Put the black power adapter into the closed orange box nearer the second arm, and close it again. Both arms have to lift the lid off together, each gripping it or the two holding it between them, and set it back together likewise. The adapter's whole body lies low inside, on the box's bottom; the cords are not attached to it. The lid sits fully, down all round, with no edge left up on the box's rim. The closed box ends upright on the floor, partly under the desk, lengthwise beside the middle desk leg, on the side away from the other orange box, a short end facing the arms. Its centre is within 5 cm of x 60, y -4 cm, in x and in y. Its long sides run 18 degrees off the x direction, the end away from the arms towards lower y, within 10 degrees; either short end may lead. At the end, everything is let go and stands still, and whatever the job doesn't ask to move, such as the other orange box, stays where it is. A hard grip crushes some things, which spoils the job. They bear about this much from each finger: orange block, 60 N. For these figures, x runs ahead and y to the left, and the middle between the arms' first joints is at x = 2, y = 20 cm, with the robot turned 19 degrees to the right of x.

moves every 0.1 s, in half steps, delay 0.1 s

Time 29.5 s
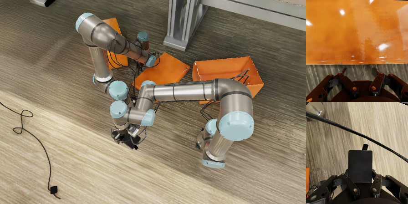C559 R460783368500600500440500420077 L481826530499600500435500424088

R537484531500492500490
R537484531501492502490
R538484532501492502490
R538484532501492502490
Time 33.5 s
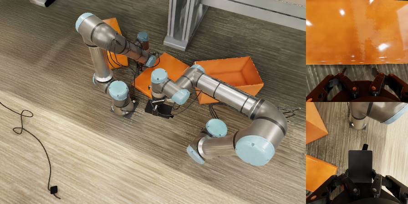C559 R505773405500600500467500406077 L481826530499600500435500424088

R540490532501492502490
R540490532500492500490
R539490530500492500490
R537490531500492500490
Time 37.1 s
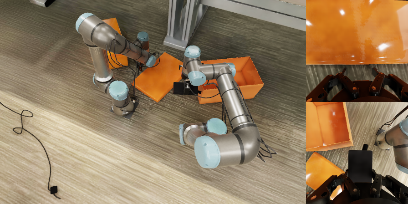C559 R546771439500600499492499400077 L481826530499600500435500424088

R540494532503494501490
R540494532503494501490
R539494530503494501490
R539494530502494499490
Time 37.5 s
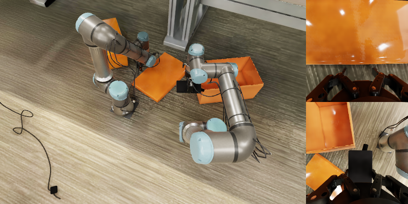C559 R551771443500600499495499400077 L481826530499600500435500424088

R541494529500494500490
R541494529
R544494530500494500490
R542494531
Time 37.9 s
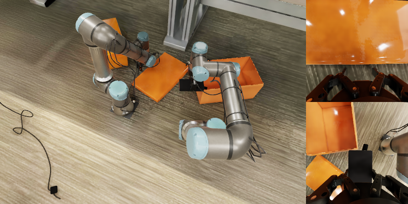C559 R556772446500600499497499400077 L481826530499600500435500424088

R541494529503494501490
R541494529503494501490
R543494528503494501490
R543494528
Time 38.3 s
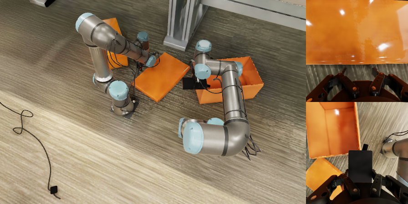C559 R561772449500600499500499400077 L481826530499600500435500424088

R543494528502494499490
R543494528
R543494528
R543494528502496499490
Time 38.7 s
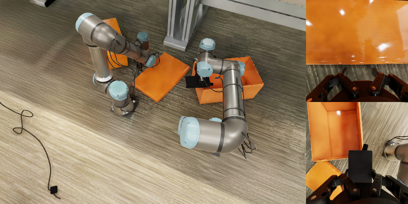C559 R566772452500600499502499400077 L481826530499600500435500424088

R543494528500496500490
R543494528500494500490
R543494528
R542494527
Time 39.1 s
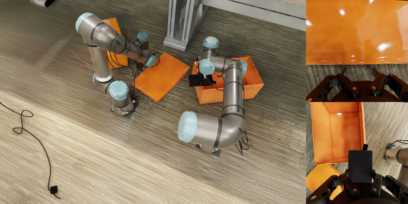C559 R571772456500600499504499400077 L481826530499600500435500424088

R544494526502496499490
R544494526
R544494526502496499490
R545494528
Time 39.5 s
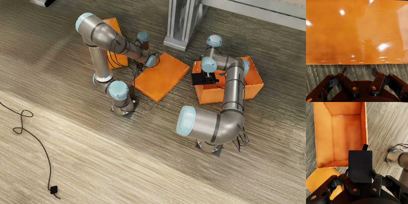C559 R576772459500600499505499400077 L481826530499600500435500424088

R544494526502494499490
R544496526
R544496526
R544496526
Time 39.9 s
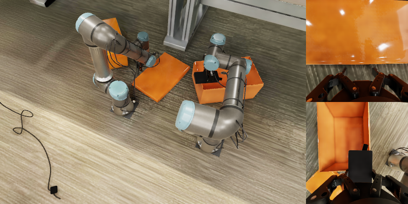C559 R581772461500600499507499400077 L481826530499600500435500424088

R546494525503496501490
R546494525
R546494525
R545494528502496499490
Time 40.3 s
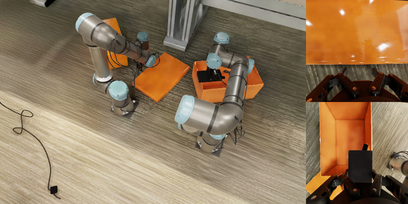C559 R587773464500600499509499400077 L481826530499600500435500424088

R544494526
R544494526
R546494525
R546494525
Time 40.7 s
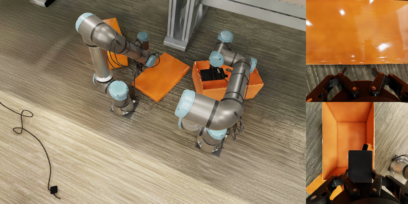C559 R592773467500600499510499401077 L481826530499600500435500424088

R546494525
R546496525500498500490
R546496525
R546496525
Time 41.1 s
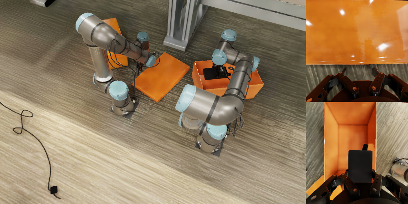C559 R597773470500600499511499401077 L481826530499600500435500424088

R545494523
R545494523
R547494523
R548494524
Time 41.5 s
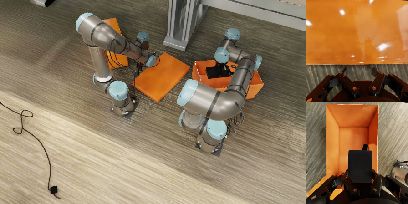C559 R602773473500600499511499401077 L481826530499600500435500424088

R548494524
R548494524
R545494523
R545496523
